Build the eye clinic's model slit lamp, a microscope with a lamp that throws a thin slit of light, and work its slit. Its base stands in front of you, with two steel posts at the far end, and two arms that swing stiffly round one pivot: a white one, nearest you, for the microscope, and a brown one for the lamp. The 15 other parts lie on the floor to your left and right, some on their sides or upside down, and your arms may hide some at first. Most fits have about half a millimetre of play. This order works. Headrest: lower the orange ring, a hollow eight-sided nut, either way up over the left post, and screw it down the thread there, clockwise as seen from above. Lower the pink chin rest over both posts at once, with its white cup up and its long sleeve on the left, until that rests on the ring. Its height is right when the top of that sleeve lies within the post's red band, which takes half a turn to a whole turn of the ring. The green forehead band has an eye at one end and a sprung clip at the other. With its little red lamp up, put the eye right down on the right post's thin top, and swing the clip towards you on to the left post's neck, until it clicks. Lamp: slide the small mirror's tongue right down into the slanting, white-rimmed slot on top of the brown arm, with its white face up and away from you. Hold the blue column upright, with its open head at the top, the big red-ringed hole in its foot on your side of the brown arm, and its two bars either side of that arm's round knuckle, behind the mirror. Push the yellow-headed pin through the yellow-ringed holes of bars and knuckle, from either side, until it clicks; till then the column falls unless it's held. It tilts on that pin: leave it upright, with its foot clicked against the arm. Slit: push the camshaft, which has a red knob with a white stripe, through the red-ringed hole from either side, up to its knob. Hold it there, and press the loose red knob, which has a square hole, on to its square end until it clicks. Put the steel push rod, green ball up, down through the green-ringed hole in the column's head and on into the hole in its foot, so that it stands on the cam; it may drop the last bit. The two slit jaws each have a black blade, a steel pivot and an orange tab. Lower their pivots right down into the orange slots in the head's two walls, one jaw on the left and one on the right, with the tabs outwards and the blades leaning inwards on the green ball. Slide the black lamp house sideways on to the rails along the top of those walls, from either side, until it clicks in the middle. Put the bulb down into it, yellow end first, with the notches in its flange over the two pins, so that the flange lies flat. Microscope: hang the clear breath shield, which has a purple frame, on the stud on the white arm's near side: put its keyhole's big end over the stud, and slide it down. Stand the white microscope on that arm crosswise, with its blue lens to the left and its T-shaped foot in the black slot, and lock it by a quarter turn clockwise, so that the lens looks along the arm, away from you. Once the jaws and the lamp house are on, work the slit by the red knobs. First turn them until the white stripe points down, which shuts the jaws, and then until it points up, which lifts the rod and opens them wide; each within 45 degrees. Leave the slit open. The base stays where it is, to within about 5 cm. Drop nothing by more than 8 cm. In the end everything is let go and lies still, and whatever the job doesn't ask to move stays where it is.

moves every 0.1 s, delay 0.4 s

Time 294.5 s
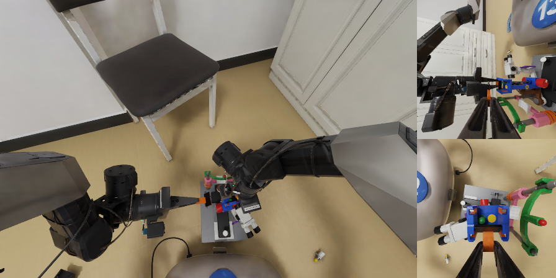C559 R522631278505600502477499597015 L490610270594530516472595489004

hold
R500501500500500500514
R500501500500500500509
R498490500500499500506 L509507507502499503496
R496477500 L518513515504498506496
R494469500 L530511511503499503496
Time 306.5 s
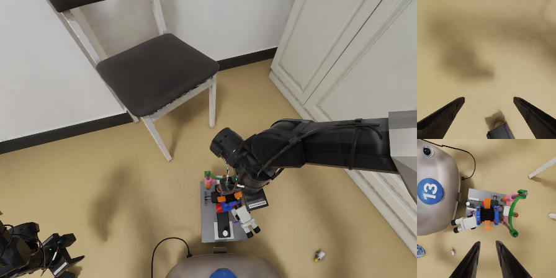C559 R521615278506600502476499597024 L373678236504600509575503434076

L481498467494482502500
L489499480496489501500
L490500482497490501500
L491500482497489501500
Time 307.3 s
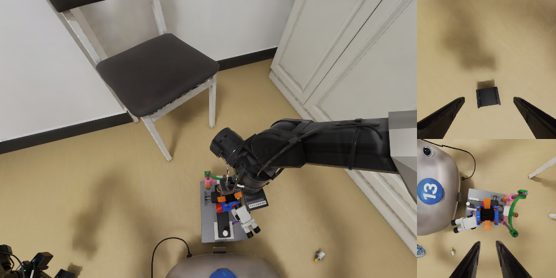C559 R521615278506600502476499597024 L362677218499600496593500463076

L499510495499497500500
L499509496
L499508498500498500500
L499508497
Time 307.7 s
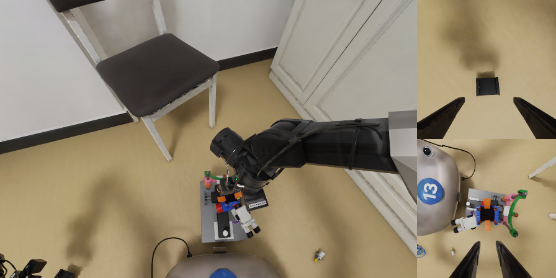C559 R521615278506600502476499597024 L360678213498600492596499472076

L499508497500498500500
L499506498
L500503499
hold
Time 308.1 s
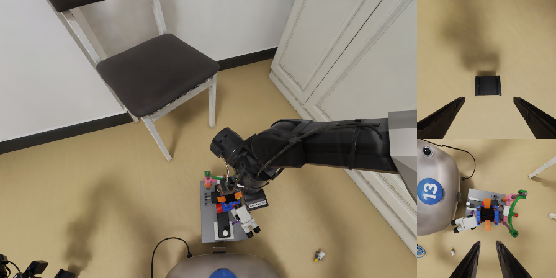C559 R521615278506600502476499597024 L359681211498600491597499474076

hold
hold
hold
L499508501
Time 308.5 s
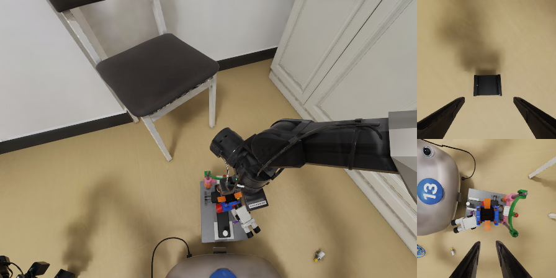C559 R521615278506600502476499597024 L359683210499600491597499475076

L498516500500500501500
L500521498
L503522495499499499500
L502521496
L501521496
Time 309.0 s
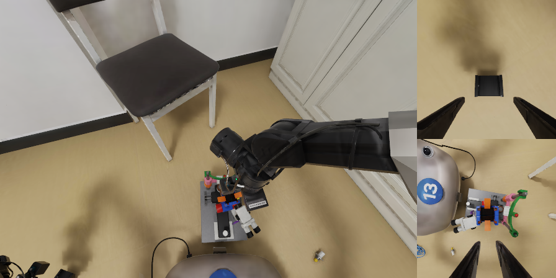C559 R521615278506600502476499597024 L358685211498600491597500476076

L502515497
L502510497
L501504499
hold
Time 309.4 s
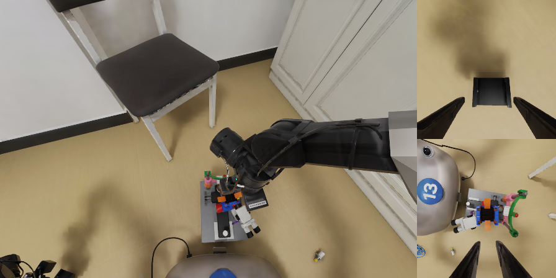C559 R521615278506600502476499597024 L357692210497600491597501477076

L501501500500500501466
L501501500500500501466
L502500500500500500479
L501500501500500500486
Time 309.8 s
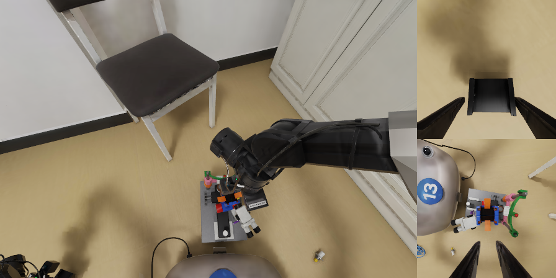C559 R521615278506600502476499597024 L358696209498600491597500477076

L501500501500500500486
L501500501500500500486
L498492503501501501490
L494484506502501501490
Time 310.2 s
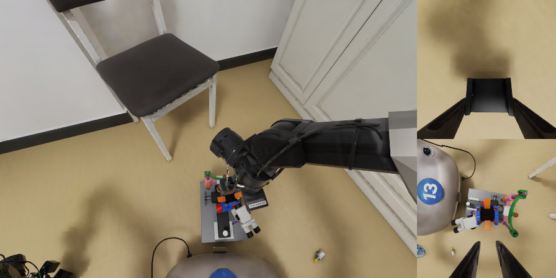C559 R521615278506600502476499597024 L357696209497600491597501477058

L496473502
L494465503500500501490
L494475501
L493488504
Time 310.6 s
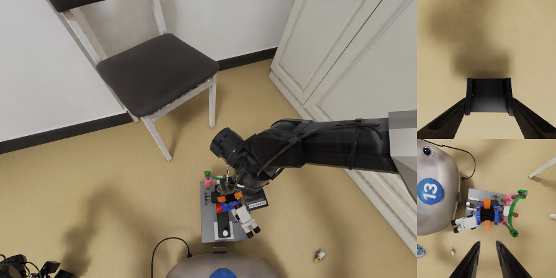C559 R521615278506600502476499597024 L359695209498599490597500477058

L495496503
L497498500
L497497500
L497498500
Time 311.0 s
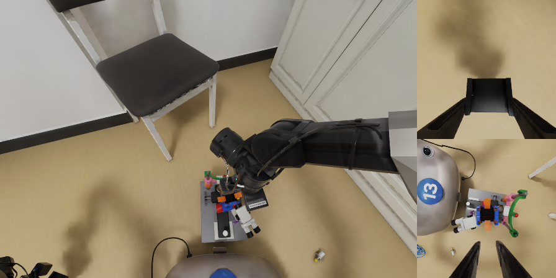C559 R521615278506600502476499597024 L359687209498600490597500477058

L497498500
L498499500
hold
hold
hold
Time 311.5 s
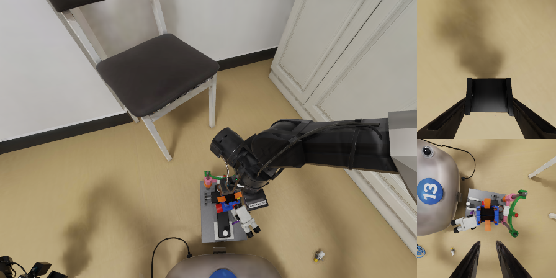C559 R521615278506600502476499597024 L358686210498600490597500477058

R490500490498503504500 L503488500500500499490
R480500479495506509500 L507477501500500497490
R475498470493506511507 L518480507499503493490
R476496468492505510507 L526489514499506489490
R482496474494504508500 L527496513500506489490
R482497474493505508500 L530496512499505488490
R480497471491507509500 L534495510498505486490
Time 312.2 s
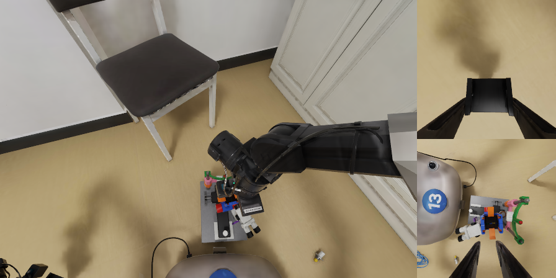C559 R516615273498600497483502598025 L360681209501599490597497476058

R484497477493505507500 L527496509499505489490
R485501479494505507507 L527495510499505489490
R482505480492508508507 L532493509499505487490
R487506482493506505500 L527494508499504489490
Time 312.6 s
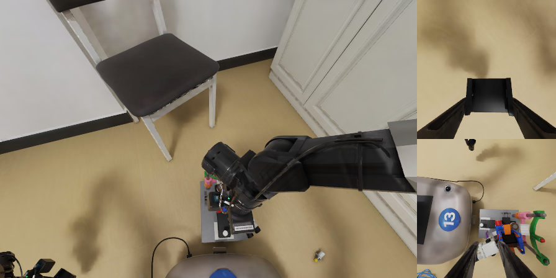C559 R508614262484598487491511599030 L372678212517598487593480470058

R487506486493506505505 L528493508499504489490
R483506485492508507500 L532490509498504487490
R487507487494506505500 L528491507498504489490
R489508489493506504500 L528490508499504489490
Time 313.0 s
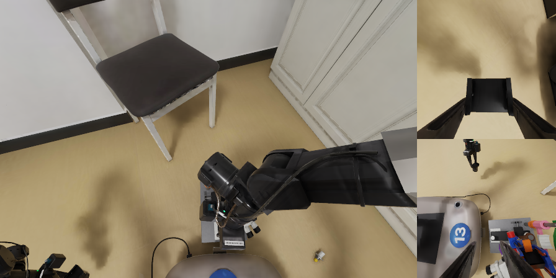C559 R501614254472594480499521598036 L383676215532593484587464465058

R487508492491509506500 L532487508498504487490
R490509494493508505500 L528488507498504488490
R491510494493507504507 L528487507498504488490
R488508493492508505507 L531484507498503487490
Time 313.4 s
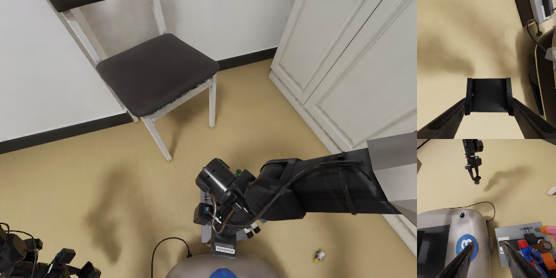C559 R495615250462589475507530595040 L394672217546587480578450462058

R489509495493507505500 L529485506498502488490
R490509495493507505505 L529483507498503488490
R490509495491508505500 L530481507497503487490
R491509495492507505500 L529481507497503488490
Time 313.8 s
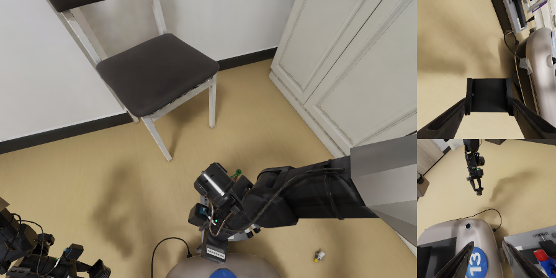C559 R489616247451582471514541590045 L406667220559577475567436461058

R492510496492507505500 L528480507497502489490
R492509496491507505500 L529477507497502488490
R493509497492507504500 L528477507497502488490
R493509498492506505507 L527477507496502488490
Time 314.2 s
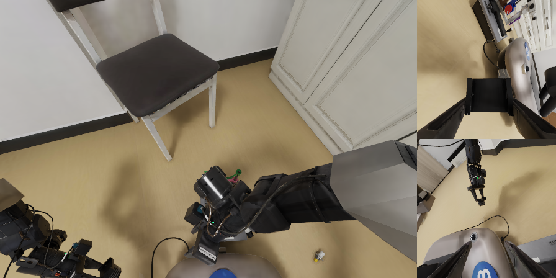C559 R484618245441574468519552583051 L417660222571565471553425462058

R493508498491506506507 L527475507496501488490
R494509499491506505500 L528474508496501488490
R495509498491506505500 L527473508495501488490
R495509498491506505500 L526472509495501489490
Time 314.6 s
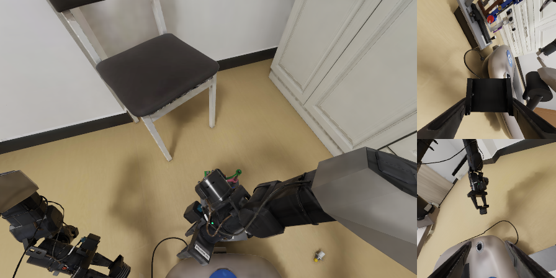C559 R479619244431564466522563575053 L427651224579551467540415464058

R496509498491505505500 L525472508495501489490
R497508498490505506500 L525471509495501490490
R497508498490505506500 L525471509494501490490
R498508498491504505500 L522474509495501491490
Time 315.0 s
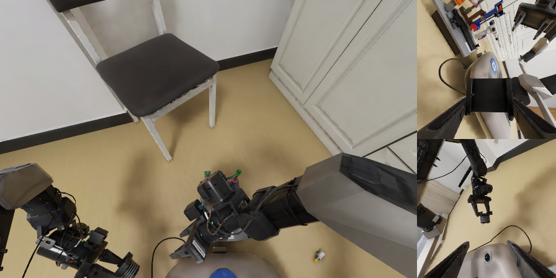C559 R475619244423553465521573564057 L438640228587535464525408470058

R499507496489504507500 L520476509495500492490
R499506496487504508500 L518477508495500493490
R502509496491502504500 L513484505497500495490
R502508495490502505500 L506493502
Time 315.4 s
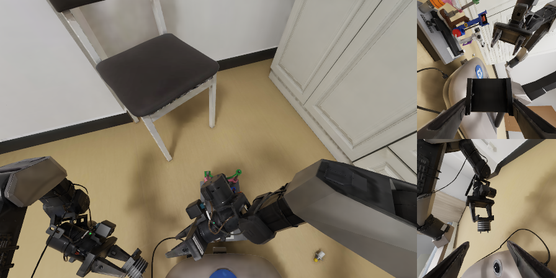C559 R472620244416540464518583553057 L447629231591520462512403477058

R501504494487502509500 L502499500
R502506490486500510500
R502508487485499509500
R498508488491499504500
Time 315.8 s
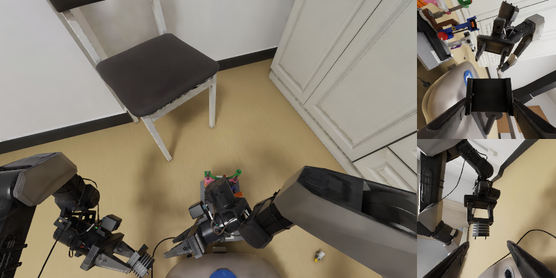C559 R471620243411526463510592539057 L452621234592511462504402481058

R495508490497500501500
R493504493
R493502495
R493501494
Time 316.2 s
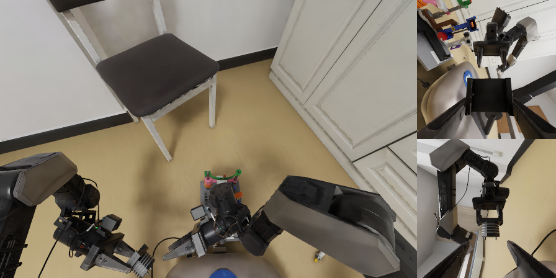C559 R470619240408506460497598521057 L452621234592511462504402481058

R493500495
R492500495
R494500496
R497501497
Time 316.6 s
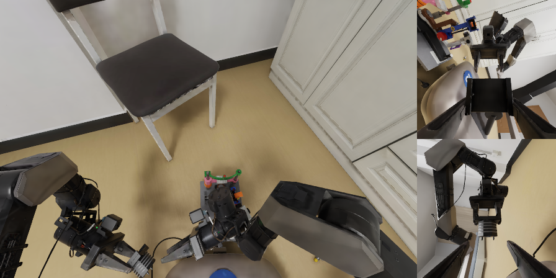C559 R469620238408505461497598519057 L453621234592511462504402481058

R499502498
R500502499
hold
hold
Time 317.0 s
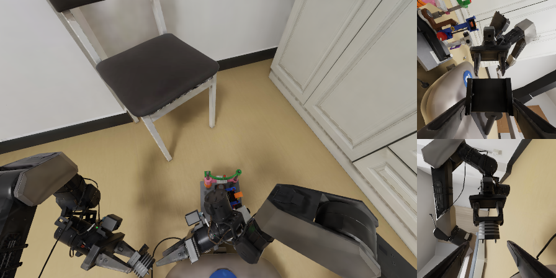C559 R466620237408505461497598519057 L453621234592510462504402481058

R492502497499499500500
R484503494
R479503492
R479503490
R481503490500498499500
R483502490
R488500493
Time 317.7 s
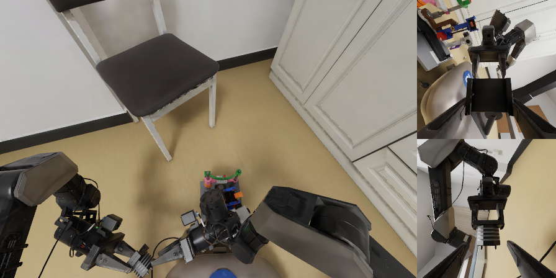C559 R462620237408504461497598519057 L453621234592510462504402481058

R493500495500500501500
R497501498
R499501499
R500500500501500500469
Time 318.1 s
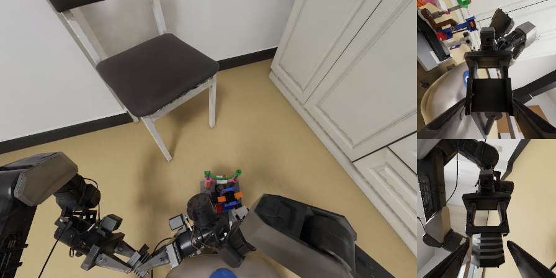C559 R456621234409505460497598519057 L453621234592510462504402481058

R500500500501500500469
R500500500500500500482
R500500500500500500486
R500500500500500500486
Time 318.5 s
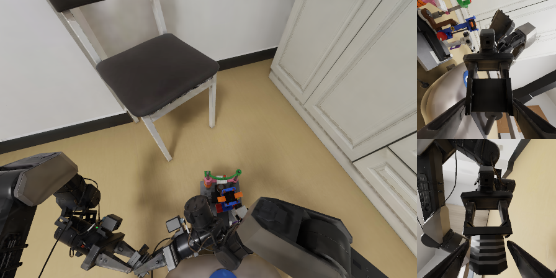C559 R454621233409505460497598519051 L453621234592510462504402481058

R500500500500500500486
L500499500500500500514
L500499500500500500512
L500500500500500501508
hold
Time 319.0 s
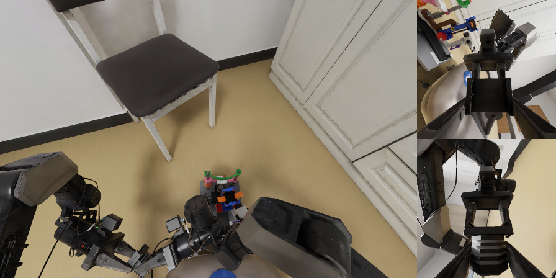C559 R454621233409505460496598519042 L453621234592511462504402481058

hold
hold
L490501502499500500500
L479501504
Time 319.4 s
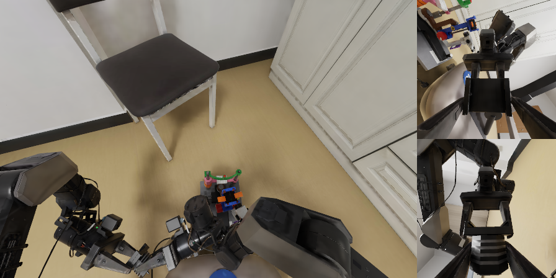C559 R454621233408505460497598519042 L453621234592510462504402482068

R511499509498500498490 L474504508
R523497519495501496490 L475506509500499502500
R519497519496502497490 L484505506
R521496527494505494490 L496518502507502503500
